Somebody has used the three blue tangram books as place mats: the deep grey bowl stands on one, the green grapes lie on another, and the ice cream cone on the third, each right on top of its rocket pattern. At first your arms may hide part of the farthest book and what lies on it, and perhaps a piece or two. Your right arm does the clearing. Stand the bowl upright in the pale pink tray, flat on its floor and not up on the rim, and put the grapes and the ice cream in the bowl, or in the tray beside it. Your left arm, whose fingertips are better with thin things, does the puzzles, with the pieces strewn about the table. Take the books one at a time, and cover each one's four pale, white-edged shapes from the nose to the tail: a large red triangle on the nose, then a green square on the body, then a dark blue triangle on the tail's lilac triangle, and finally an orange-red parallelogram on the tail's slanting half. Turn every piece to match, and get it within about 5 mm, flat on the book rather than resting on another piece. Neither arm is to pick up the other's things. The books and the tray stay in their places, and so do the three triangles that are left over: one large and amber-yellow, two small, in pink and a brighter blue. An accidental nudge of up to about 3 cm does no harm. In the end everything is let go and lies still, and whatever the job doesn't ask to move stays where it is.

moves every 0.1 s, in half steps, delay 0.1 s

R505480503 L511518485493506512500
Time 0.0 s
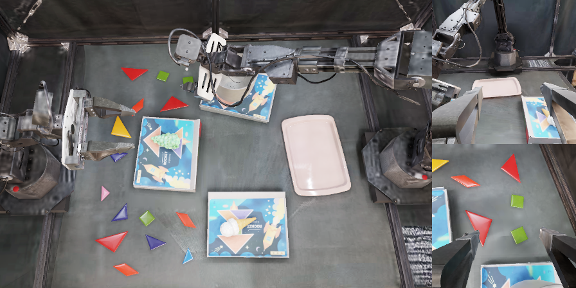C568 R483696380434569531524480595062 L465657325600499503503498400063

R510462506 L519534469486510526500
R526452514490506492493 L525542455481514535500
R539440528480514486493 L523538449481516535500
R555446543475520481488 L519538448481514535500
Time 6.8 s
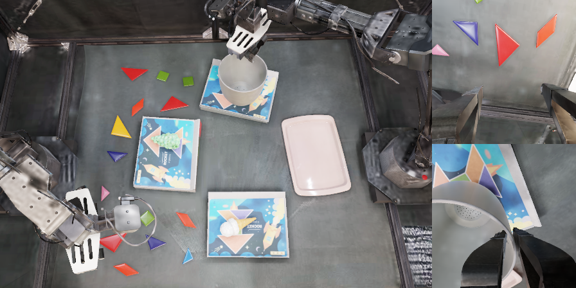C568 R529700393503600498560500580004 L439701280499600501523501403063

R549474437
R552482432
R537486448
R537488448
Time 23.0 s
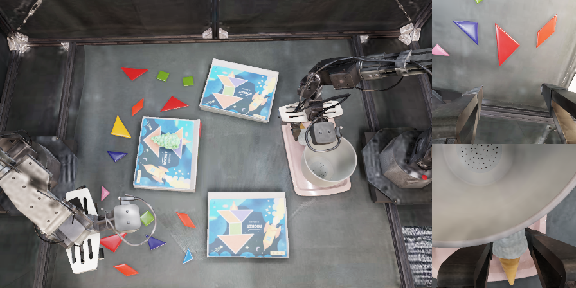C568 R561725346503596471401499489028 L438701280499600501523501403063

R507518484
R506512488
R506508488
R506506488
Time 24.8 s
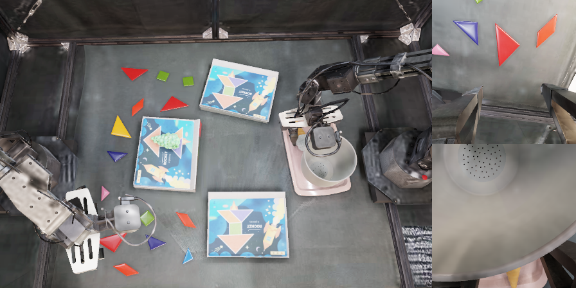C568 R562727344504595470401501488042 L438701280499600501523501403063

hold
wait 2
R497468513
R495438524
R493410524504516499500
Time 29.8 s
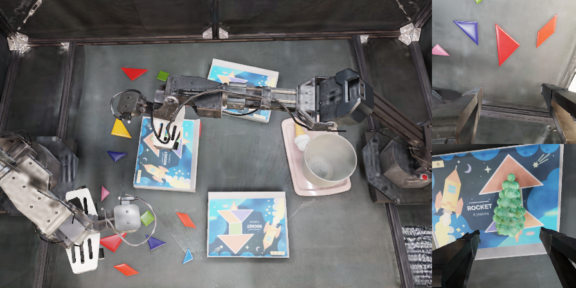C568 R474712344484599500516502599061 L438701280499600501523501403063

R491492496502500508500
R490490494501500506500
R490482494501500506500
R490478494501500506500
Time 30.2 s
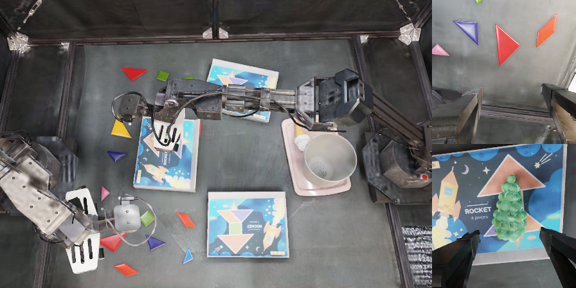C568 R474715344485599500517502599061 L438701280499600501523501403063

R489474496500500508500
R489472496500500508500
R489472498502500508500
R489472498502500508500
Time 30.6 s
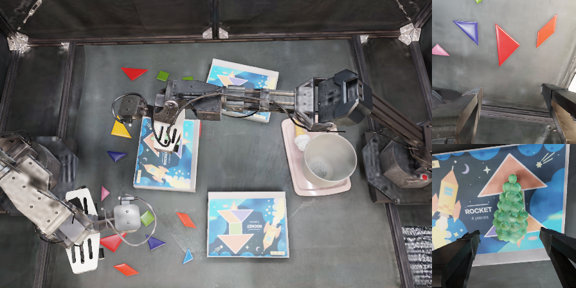C568 R474715344485599500517503599061 L438701280499600501523501403063

R491474498502500508500
R491474498502500508500
R494474499
R498482499
R500492500
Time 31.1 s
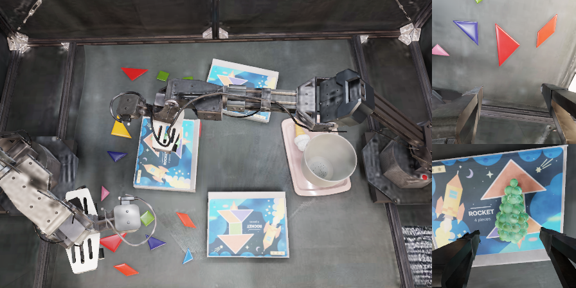C568 R473713343482598501516502599061 L438701280499600501523501403063

R500496500
hold
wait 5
R499516502498504500500
R497530507497508503500
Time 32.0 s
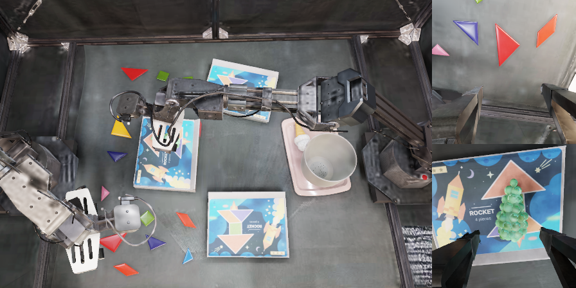C568 R473712343481598501517502599061 L438701280499600501523501403063

R497542507497508503500
R499546506
R499542506
R500540508
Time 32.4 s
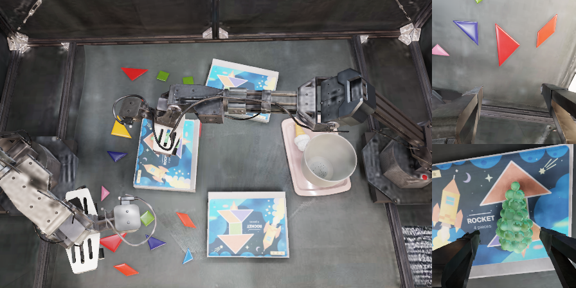C568 R472719343479598500519504598061 L438701280499600501523501403063

R501528506
R503524505
R505520505499500496493
R503518505499500496493
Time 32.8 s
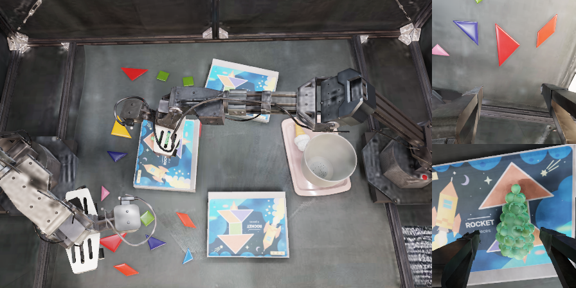C568 R472720343479598500520504598059 L438701280499600501523501403063

R503518505499500496486
R503520505499500496486
R501514506500500498486
R500506502500500500486
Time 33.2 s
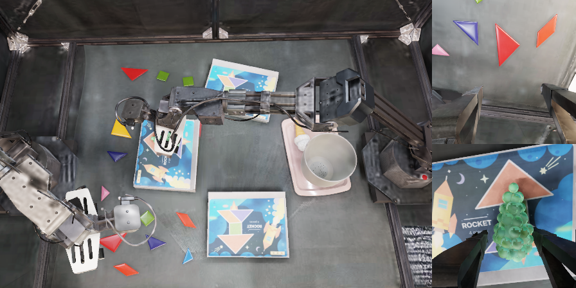C568 R473722344480598500520504598040 L438701280499600501523501403063

R500502500500500500486
R500502498500500500486
R500502498500500500486
R500500498500500500486
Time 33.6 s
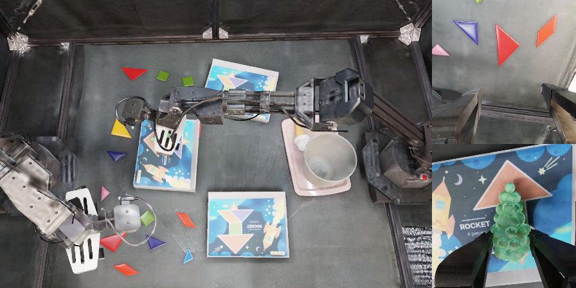C568 R473722344480598500520504598031 L438701280499600501523501403063

R500500498500500500493
R500500498500500500493
R502480500500500500493
R502458501
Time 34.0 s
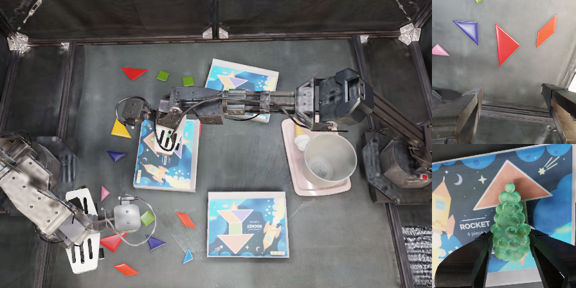C568 R473722344480598500520504598031 L438701280499600501523501403063

R536436504495514497490
R565422507491530498490
R583430513489536498490
R586456515489532498490
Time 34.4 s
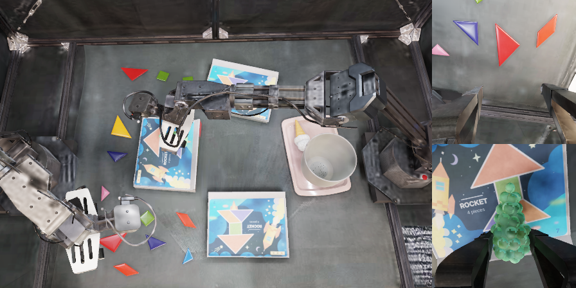C568 R480716344484599499530506595031 L438701280499600501523501403063

R586478515491528498490
R562484510493520497490
R561482508494520499490
R571486506493524497490
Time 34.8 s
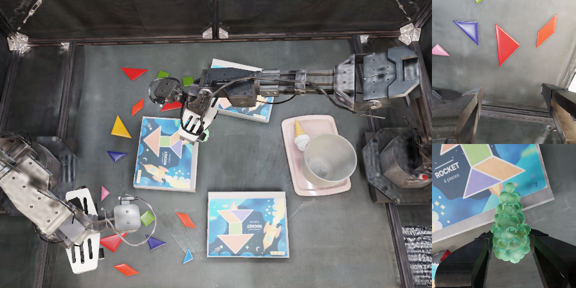C568 R495713346487599496546510588031 L438701280499600501523501403063

R582484510493528497490
R562486510495520497490
R564490510495520497490
R572492508495524495490
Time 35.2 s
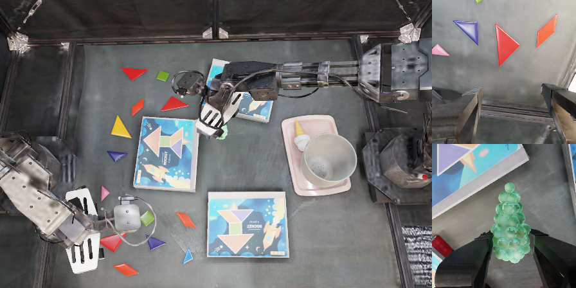C568 R505712348489599494557511582031 L438701280499600501523501403063

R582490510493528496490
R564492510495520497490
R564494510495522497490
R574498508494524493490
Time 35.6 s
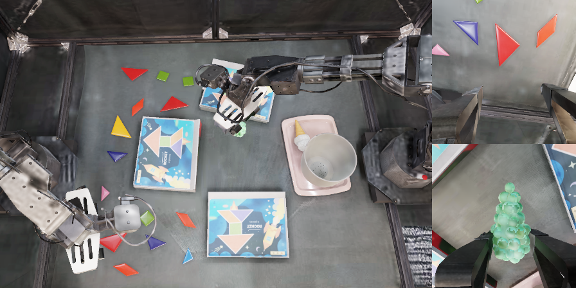C568 R518711349491599492569512572029 L438701280499600501523501403063

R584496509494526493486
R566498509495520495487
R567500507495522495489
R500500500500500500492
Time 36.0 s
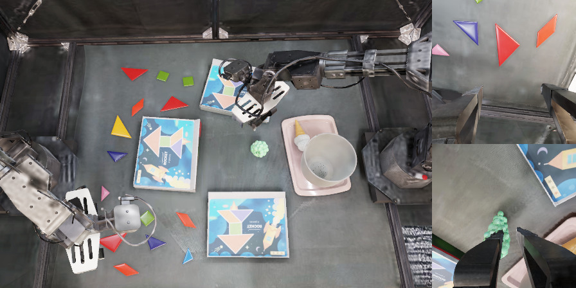C568 R530711351493599490578512561006 L438701280499600501523501403063

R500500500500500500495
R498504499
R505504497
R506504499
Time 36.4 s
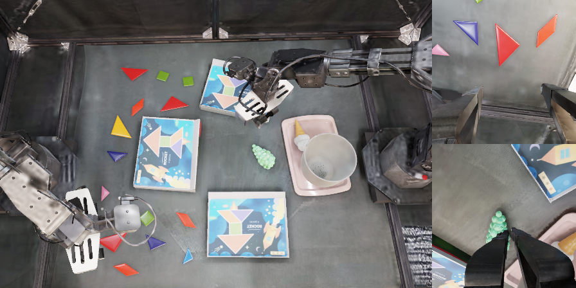C568 R530710351492599490578512561000 L438701280499600501523501403063

R506504499
R510508481497502488540
R513512468495504481540
R510512463495502479540
R503512469496500482531
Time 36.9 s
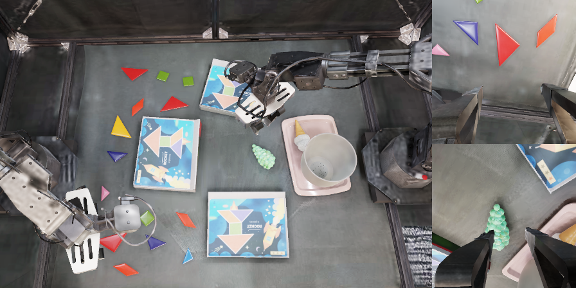C568 R532711347500599488580507559044 L438701280499600501523501403063

R502510475497502486518
R501508479497502488507
R502508481497502488500
R500508484498500490500
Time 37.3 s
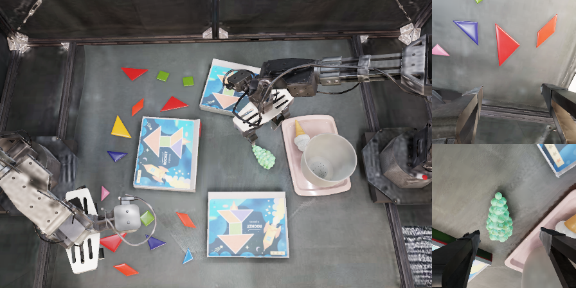C568 R533712344506599486581503558061 L438701280499600501523501403063

R500506482498500490500
R498506484498500492500
R500506490499500494500
R497504495
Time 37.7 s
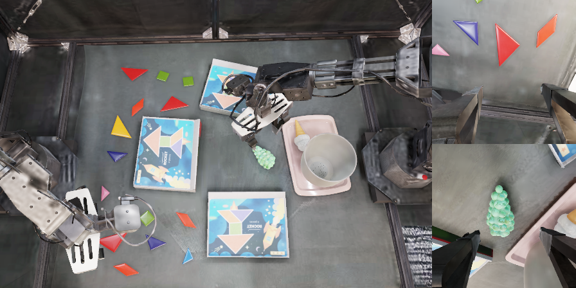C568 R534713341511598485582499558061 L438701280499600501523501403063

R497504497
R496502499
R496502499
R498502499
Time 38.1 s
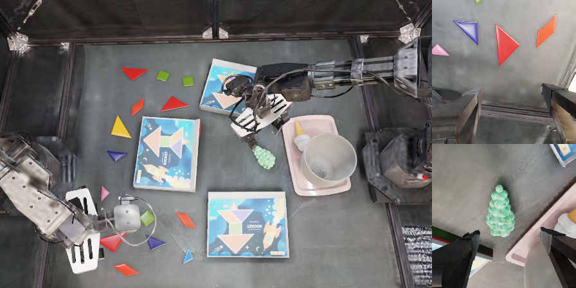C568 R534713341512598485582499558061 L438701280499600501523501403063

hold
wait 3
R506514482
R511528467500496500500
R518542455500494498500
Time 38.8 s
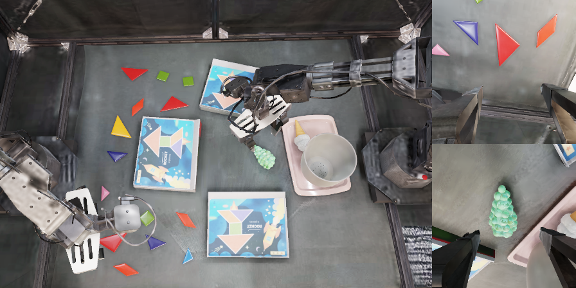C568 R533714340511598485582499558061 L438701280499600501523501403063

R524548453500494498500
R522552470
R515556484
R513554495
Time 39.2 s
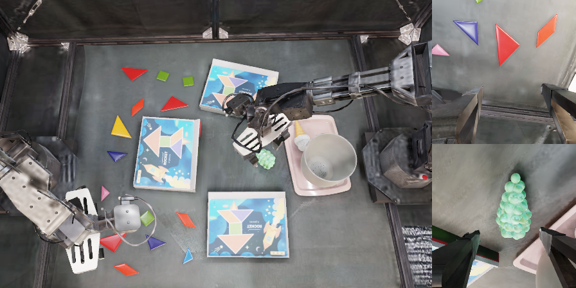C568 R535721333511598485580500560061 L438701280499600501523501403063

R512550499
R514534499
R514520499
R512510499499498496493
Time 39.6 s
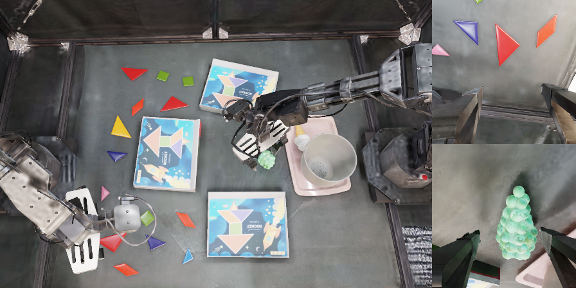C568 R535728333511598486580500559061 L438701280499600501523501403063

R512508499501498496493
R512504499500498498486
R510504500500498498486
R504500499500498500486
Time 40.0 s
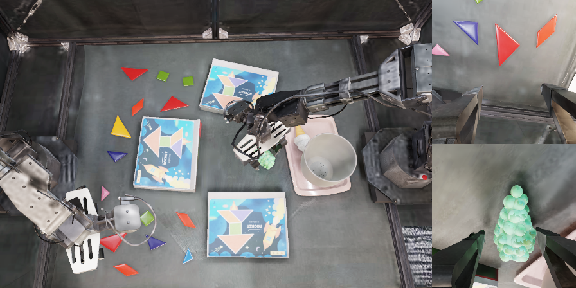C568 R536729333512598485580499560044 L438701280499600501523501403063

R502498501500500500486
R502500501500500500486
R500498500500500500486
R500500500500500500486
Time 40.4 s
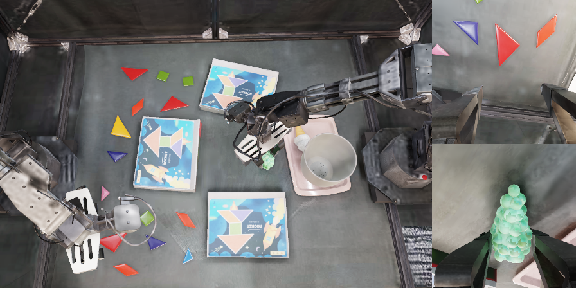C568 R536729333513598485580499560030 L438701280499600501523501403063

R500500500500500500486
R500498500500500500493
R500500500500500500493
R500478500500500500493
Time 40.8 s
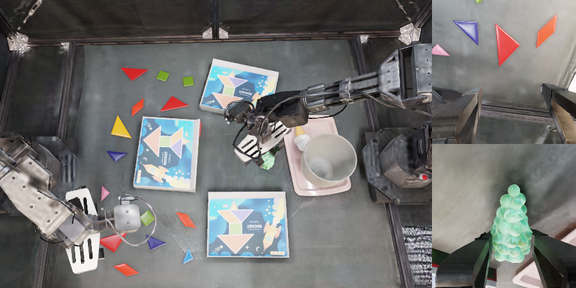C568 R536729333513598485580499560030 L438701280499600501523501403063

R500458500
R499424506500510502490
R496400511503520503490
R504414536503524505490
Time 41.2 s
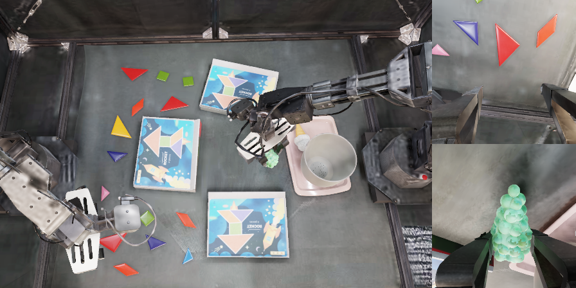C568 R538720332514598485582497557030 L438701280499600501523501403063

R516438560503524505490
R522460567501524506490
R538478565500524502490
R549490562500522500490
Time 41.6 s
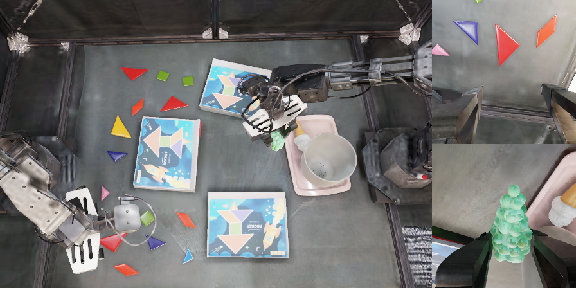C568 R542712342510598484589498545030 L438701280499600501523501403063

R550494558500520502490
R561496543500520502490
R572498526500520502490
R572498518500520502490
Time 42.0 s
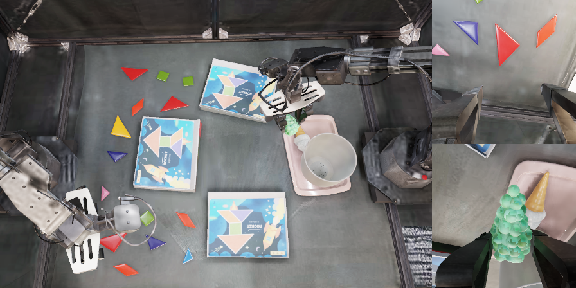C568 R552711349508598483593498535030 L438701280499600501523501403063

R574500509500520500490
R577500503500520500490
R575502497500520500490
R565526497500522500490
